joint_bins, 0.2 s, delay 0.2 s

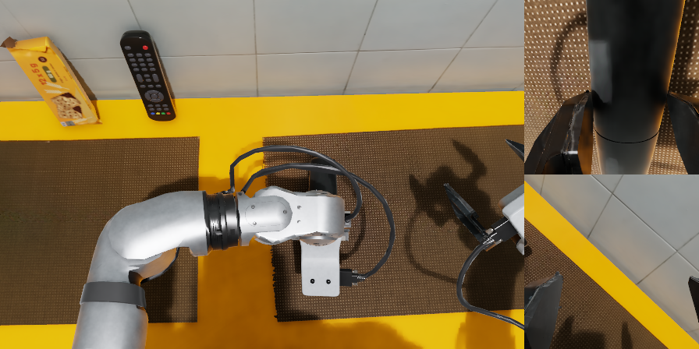R joints 2 -48 -41 -26 21 31 56, 287 -262 204, 83 42 -37, 55 -73 41, 79. L joints -89 16 -82 9 15 -8 -72, 231 -89 56, 4 -17 -99, 2 99 -17, 43. Camera 149 0 701, 25 0 -97, 1 -100 0

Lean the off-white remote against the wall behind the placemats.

109 132 148 161 126 78 147 254 142 138 157 140 97 126 139 0
